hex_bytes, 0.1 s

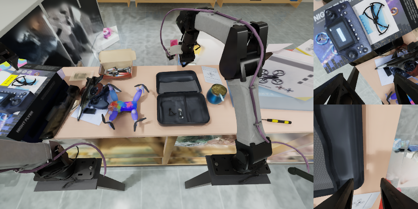R 144 464 587, -1 98 21, -9 -21 97, 36. L -450 278 293, -27 94 20, 56 -2 83, 68. Camera 558, 1 83 56, 100 -1 0

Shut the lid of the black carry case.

80080080080080080097B79288E7DF7B68078E83F2
